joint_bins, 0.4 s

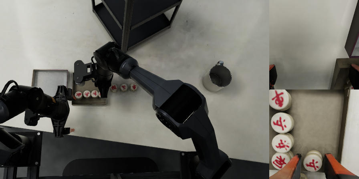R joints 46 129 -94 9 57 -54, 257 73 27, -5 12 -99, 99 17 -3, 35. L joints -33 73 -20 -30 36 -103, 126 157 29, 6 -31 -95, 99 12 2, 100. Camera -2 0 858, 28 -6 -96, 11 -99 9

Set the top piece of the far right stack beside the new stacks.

129 130 124 126 133 129 39 128 123 131 127 125 129 255
